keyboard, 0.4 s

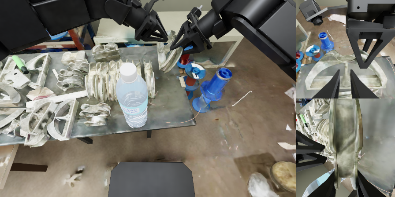R 91 290 350, -69 72 -3, 72 69 1, 30. L 52 268 385, 81 59 1, 2 -1 -100, 17. Base. Camera 456, 0 87 50, 100 0 0

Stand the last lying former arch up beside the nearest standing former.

R> a1 s5 l7 x30 L> a48 r16 e1 z13 B 0 0 -0.1
